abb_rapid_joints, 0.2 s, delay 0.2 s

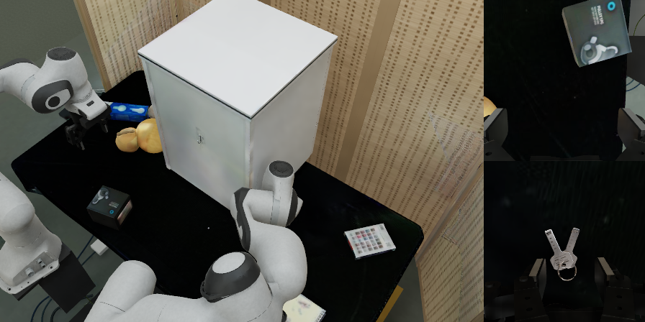R joints 109 -59 -112 -121 -65 124 66, 546 -279 42, -3 8 -100, -97 -23 1, 40. L joints 0 -41 -1 -155 -1 112 44, 320 247 300, -2 0 -100, -100 -2 2, 85. Camera -79 -693 1353, 47 39 -79, 64 -77 0
T_ROB_R: MoveAbsJ [109.0,-58.8,-112.2,-120.7,-64.7,124.4,66.2], vmax, fine, tool0;
T_ROB_R: g_MoveTo 40.0;
T_ROB_L: MoveAbsJ [0.2,-41.5,-1.1,-154.5,-0.6,111.7,43.9], vmax, fine, tool0;
T_ROB_L: g_MoveTo 85.0;

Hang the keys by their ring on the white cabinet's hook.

T_ROB_R: MoveAbsJ [109.5,-58.8,-112.3,-120.0,-64.7,124.3,66.2], vmax, fine, tool0;
